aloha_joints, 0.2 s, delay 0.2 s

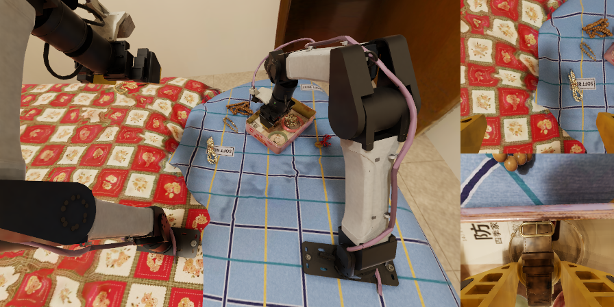R joints 21 127 96 -51 -5 -29, 419 -52 28, 10 13 -99, 77 -63 0, 35. L joints 13 78 101 -86 7 10, 274 271 306, 46 -2 -89, 1 -100 3, 94. Camera -57 -5 562, 52 13 -84, 12 -99 -8
[0.223, 1.367, 1.763, -1.501, 0.123, 0.178, 1.00, 0.374, 2.225, 1.680, -0.882, -0.081, -0.504, 0.37]

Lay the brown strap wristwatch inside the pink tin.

[0.223, 1.367, 1.763, -1.501, 0.123, 0.178, 1.00, 0.373, 2.229, 1.678, -0.890, -0.087, -0.514, 0.53]
